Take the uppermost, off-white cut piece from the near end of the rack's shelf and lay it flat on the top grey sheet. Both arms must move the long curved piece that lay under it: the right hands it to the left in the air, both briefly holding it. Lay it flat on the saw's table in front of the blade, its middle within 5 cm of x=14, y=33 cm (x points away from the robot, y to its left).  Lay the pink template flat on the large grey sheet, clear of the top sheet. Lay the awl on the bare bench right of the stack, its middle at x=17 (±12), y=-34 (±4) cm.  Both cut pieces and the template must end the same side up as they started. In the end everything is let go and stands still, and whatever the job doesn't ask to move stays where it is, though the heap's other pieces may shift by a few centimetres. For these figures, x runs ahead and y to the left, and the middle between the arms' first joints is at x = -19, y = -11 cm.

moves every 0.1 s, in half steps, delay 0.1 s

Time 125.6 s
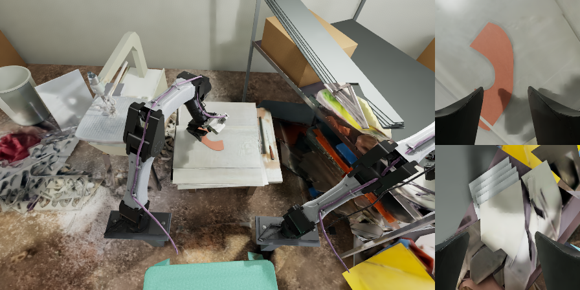C560 R673662325547579461441496419086 L495698378538586467436499423057

R503526490493504507500 L514500498
R503520490492504505500 L510500497
R501510492494502503500 L506498497
R499504492
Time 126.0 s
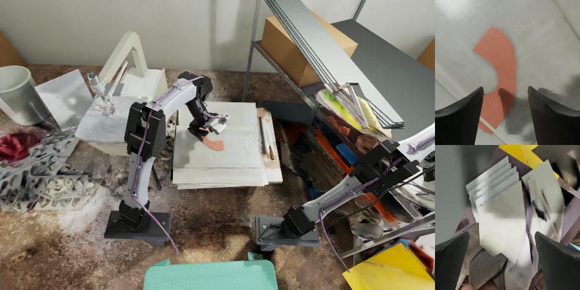C560 R673665324545579459440493420086 L497698377539586466435500424057

R497502494
R498504496
hold
hold
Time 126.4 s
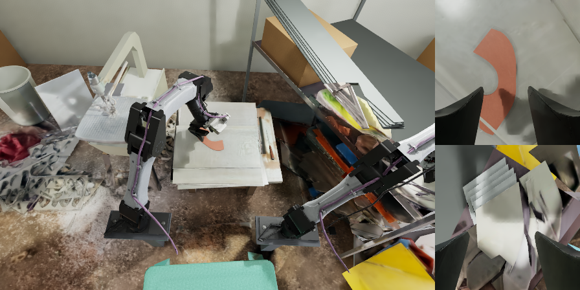C560 R673665323544579458440491421086 L497698377540585466435500424057

hold
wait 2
R500502500
R500506500504500498500
R500510502 L498506498
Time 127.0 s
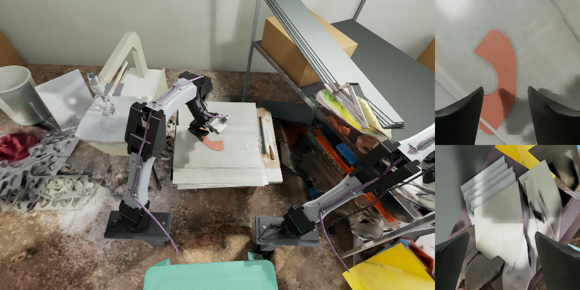C560 R673667323543579457440490421086 L497698377540585466435500424057

R498504500506502495500 L496512496
R494490499505502493500 L491524495500502500500
R494484501507502491500 L487536489
R496484500507502491500 L487540487
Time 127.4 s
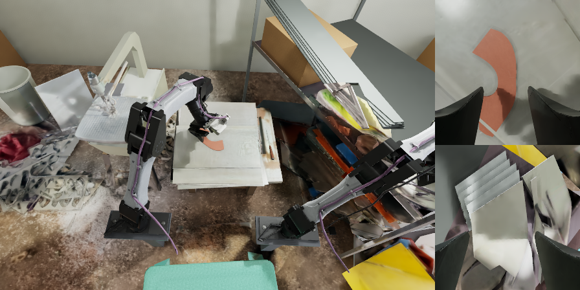C560 R673673323541580456440488421086 L497700377539585466435500424057

R498486500505500491500 L489538489
R498488502505500493500 L489530493
R496490500503500494500 L491526495
R496490500503500494500 L491526495
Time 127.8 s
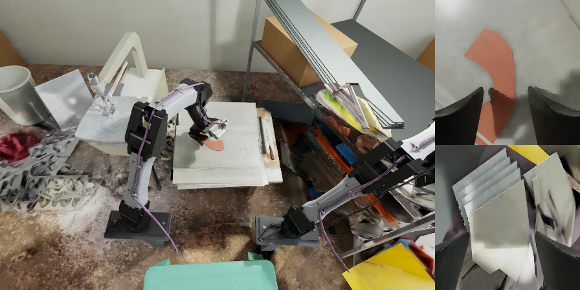C560 R673675323541580456440488421086 L497705376539585465434500425057

R496494500503500494500 L489528493
R496496502 L489524491
R496500502 L489520493
R496500504 L491516495
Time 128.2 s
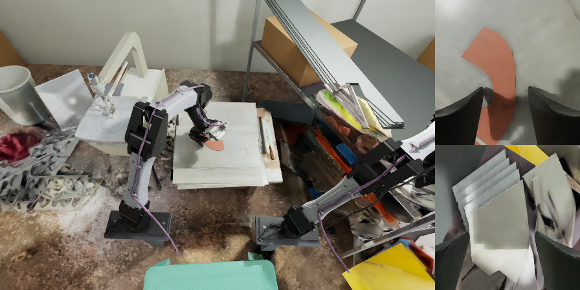C560 R673675323543579456439490421086 L497707376539585466434500425057

R496500504 L491516493
R496500504 L489516493
R496500504 L489514493
R496500504 L489514493
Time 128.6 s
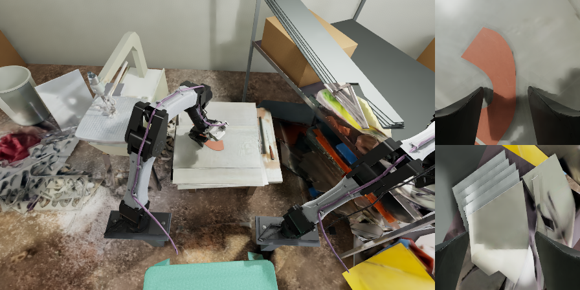C560 R674675323544579456439490421086 L497708376540585466434501425057

R496500504 L489514493
R496500504 L489514493
R496500504 L491514493
R496500504502500502460 L491514493498502502460
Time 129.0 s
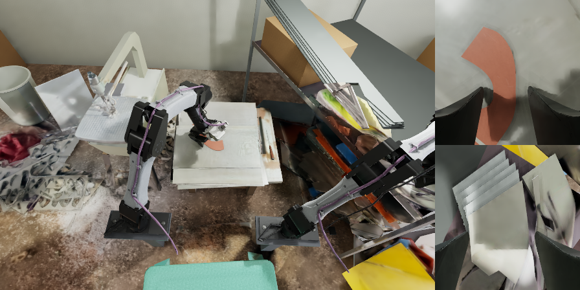C560 R674675323544578456439490421086 L497708376540585466434501425057

R496500504502500502460 L491514493498502502460
R498500504502500502460 L494512497500502502461
R498500504502500502460 L494512499500502502472
R500500504502500500460 L494512499500502502472
